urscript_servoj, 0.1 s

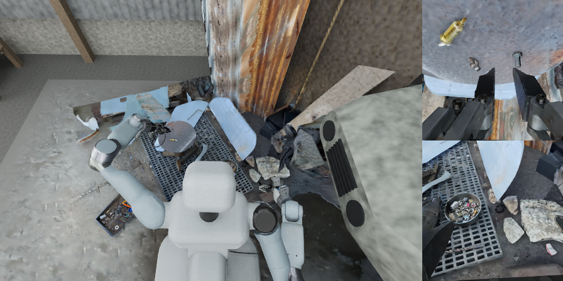R joints -121 69 71 135 27 -29 -30, 300 -338 358, 78 20 -58, 25 -97 0, 101. L joints -39 -41 107 -64 100 -7 -41, 647 288 350, 37 -53 -77, 82 58 0, 19. Camera -199 -7 1617, 52 0 -86, 1 -100 0
servoj([-2.1115, 1.2090, 1.2310, 2.3550, 0.4753, -0.4995, -0.5223]) # right
rq_move(0) # right
servoj([-0.6828, -0.7092, 1.8593, -1.1206, 1.7499, -0.1177, -0.7126]) # left
rq_move(208) # left

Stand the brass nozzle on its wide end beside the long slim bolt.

servoj([-0.7138, -0.7830, 1.8988, -0.9904, 1.8803, -0.0209, -0.9695]) # left
rq_move(195) # left
